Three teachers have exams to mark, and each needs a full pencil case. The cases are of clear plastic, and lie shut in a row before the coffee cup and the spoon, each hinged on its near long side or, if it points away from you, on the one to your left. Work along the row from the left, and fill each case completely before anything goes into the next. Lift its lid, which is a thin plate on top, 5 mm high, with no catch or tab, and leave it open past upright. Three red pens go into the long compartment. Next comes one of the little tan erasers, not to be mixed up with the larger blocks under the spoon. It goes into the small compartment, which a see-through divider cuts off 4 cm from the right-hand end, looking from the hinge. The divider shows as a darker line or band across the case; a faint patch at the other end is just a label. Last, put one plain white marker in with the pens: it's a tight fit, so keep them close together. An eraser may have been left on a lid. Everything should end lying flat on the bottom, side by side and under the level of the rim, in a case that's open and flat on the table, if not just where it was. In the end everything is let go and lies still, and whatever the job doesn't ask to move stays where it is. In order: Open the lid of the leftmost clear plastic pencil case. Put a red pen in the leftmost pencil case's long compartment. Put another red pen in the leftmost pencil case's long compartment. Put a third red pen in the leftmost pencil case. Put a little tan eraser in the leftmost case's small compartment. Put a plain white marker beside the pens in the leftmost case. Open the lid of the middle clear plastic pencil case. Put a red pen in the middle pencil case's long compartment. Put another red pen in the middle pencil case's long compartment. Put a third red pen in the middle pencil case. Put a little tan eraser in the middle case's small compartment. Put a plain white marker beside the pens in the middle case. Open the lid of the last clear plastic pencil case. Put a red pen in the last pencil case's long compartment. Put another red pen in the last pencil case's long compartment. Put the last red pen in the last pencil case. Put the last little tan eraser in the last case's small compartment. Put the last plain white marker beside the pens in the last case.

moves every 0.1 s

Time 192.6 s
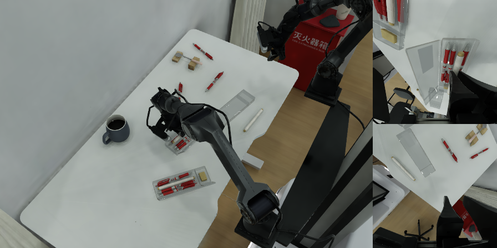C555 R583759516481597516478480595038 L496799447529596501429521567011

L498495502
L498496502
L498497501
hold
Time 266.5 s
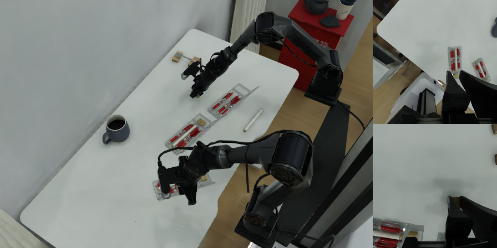C555 R509804505467592522556500583021 L496758369477597510478484596024

R496510502
R497511503
R497510502
R497509502
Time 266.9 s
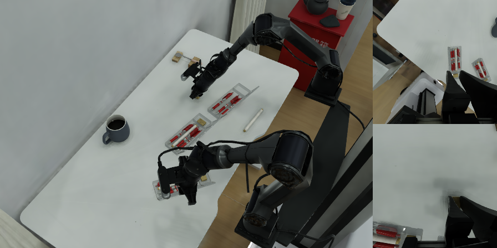C555 R509806505467592522556500583021 L496758369477597510478484596024

R497508502
R497507501
R497505501
R497504501
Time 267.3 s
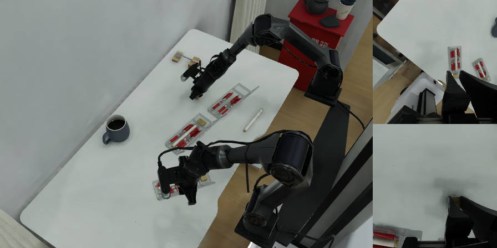C555 R509807505467592522556500583021 L496758369477597510478484596024

R497503501
R498504501
R498504501
R499503500
R499501500
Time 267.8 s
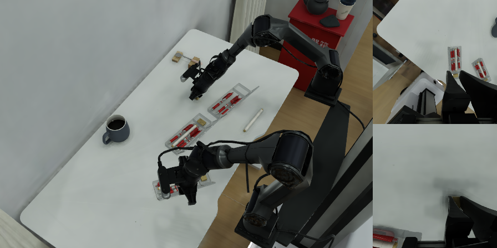C555 R508808506467592522555500583021 L496758369477597510478484596024

hold
hold
hold
hold
R500500500501500500516
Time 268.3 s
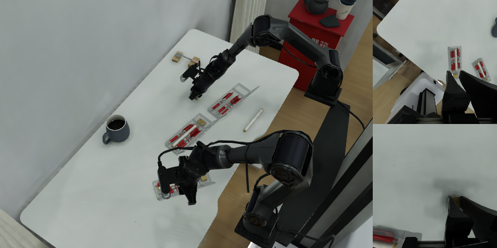C555 R508808506467592522555500583023 L496758369477597510478484596024

R500500500501500500516
R501500500500500500510
hold
hold
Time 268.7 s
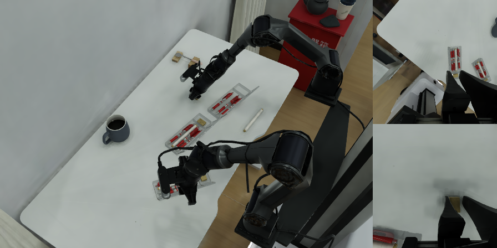C555 R508808506466591523555499583035 L496758369477597510478484596024

hold
R502496498
R503492496
R505483495
R506475495
R504473496501496498500
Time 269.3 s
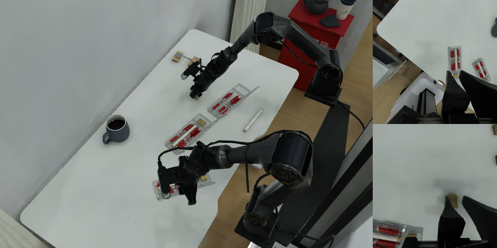C555 R509803505466591522555500584035 L496758369477597510478484596024

R503475498502492496500
R504485500504486493500
R505494500504482490500
R503498501504479490509
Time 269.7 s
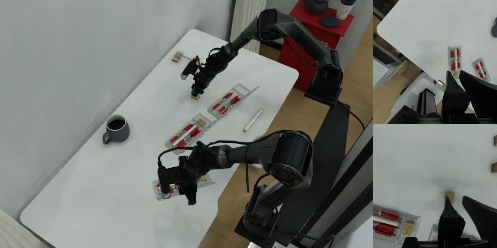C555 R510799504470593520540493591038 L496758369477597510478484596024

R500497502504478490509
R500498503503478490500
R501500503503478490500
R502501502503478490510
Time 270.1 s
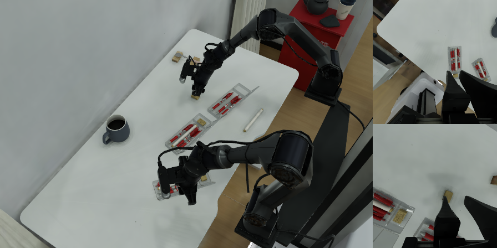C555 R510798505475595517514486598046 L496758369477597510478484596024

R502501501502478491510
R502501502502478491500
R502501502501478491500
R502501502501478491500
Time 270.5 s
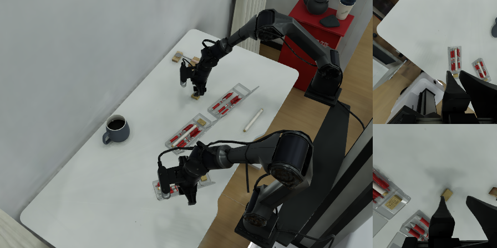C555 R510799505481597513487484598053 L496758369477597510478484596024

R502501501500477491500
R502502501500477491500
R502502501500477492500
R502501501499477492500
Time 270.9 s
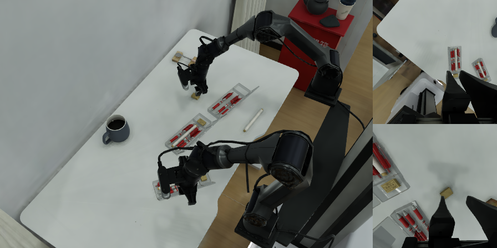C555 R510799505487599510460486591053 L496758369477597510478484596024

R502501501499477492500
R502501501498477493500
R503501501498477493500
R503501500498477493500
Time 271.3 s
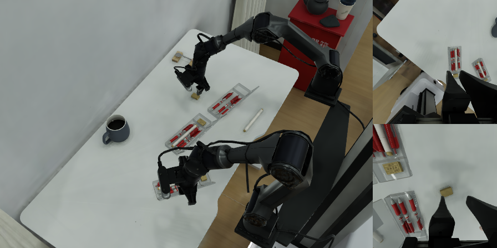C555 R510799506492600506437491577053 L496758369477597510478484596024

R503501500498477493500
R502501500497477493500
R502502500496477493500
R502501500497485495500
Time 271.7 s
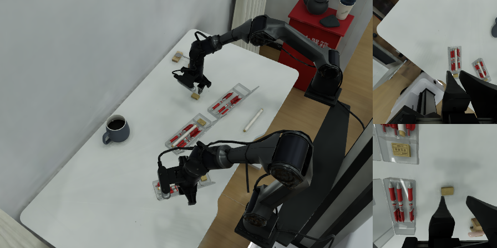C555 R510800506497600503420496560053 L496758369477597510478484596024

R503501499498492497500
R503500499
hold
hold
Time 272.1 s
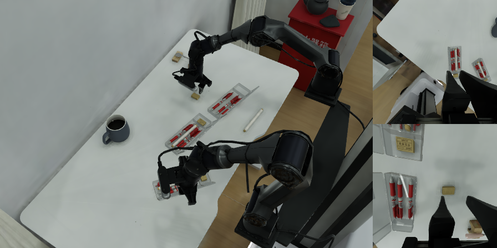C555 R510800506499600502416498554053 L496758369477597510478484596024

R504505496499498500500
R507511493499496500500
R504518493
R498521493
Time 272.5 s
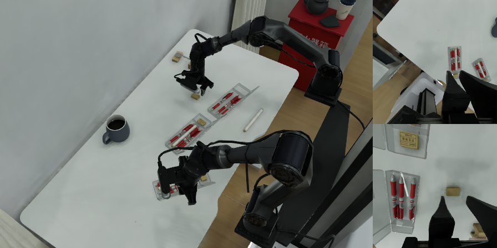C555 R512803505501600501415500552053 L496758369477597510478484596024

R497519495
R496514495
R495507495
R494504495
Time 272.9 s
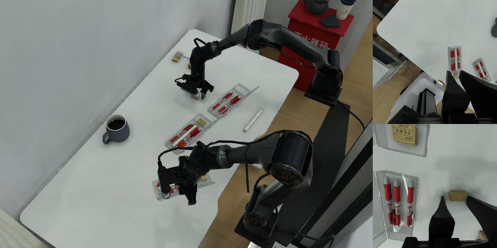C555 R513808505502600500414501552053 L496758369477597510478484596024

R494502495
R494503495
R495502496
R495501496
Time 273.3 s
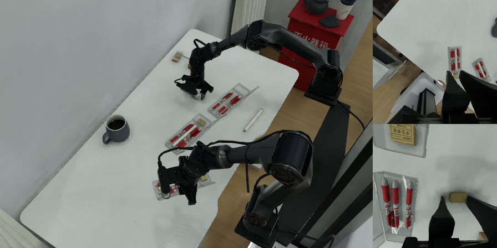C555 R512809505502600501414501552053 L496758369477597510478484596024

R496500496500501502468
R496500496500501502468
R496500496500500501482
R497500497500500501490
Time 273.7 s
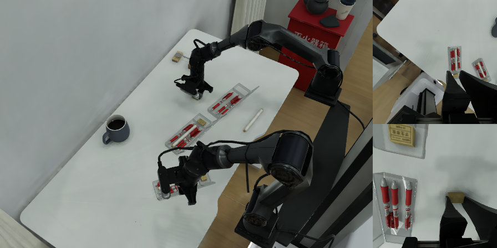C555 R512809505501600501414500552032 L496758369477597510478484596024

R498500497500500501490
R498500497500500501490
R503487501
R508475504499501500490
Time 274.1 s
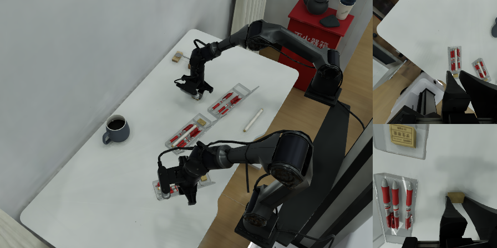C555 R512808504501600500414500552032 L496758369477597510478484596024

R519471506499502499490
R526472509498503499490
R534480511498504498490
R539486513498505498490
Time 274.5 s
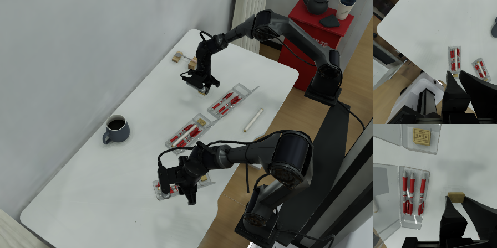C555 R521800505502600498416503555032 L496758369477597510478484596024

R541489512498505497490
R541490511498505497490
R540491511498504497490
R540492511498504498490
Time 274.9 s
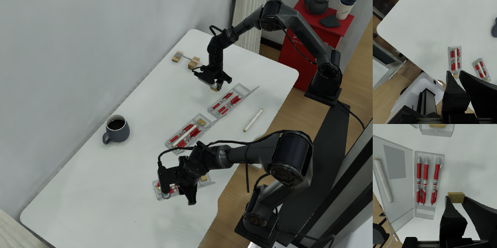C555 R532798507506600496419507559032 L496758369477597510478484596024

R541494511498504498490
R542496511498505498490
R542497511498505497490
R541498510498504497490
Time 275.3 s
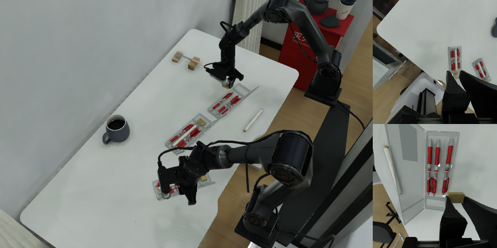C555 R547797510508599493423510563032 L496758369477597510478484596024

R529498508498503498490
R525499506498502498490
R523500506499502499490
R524500506499502499490
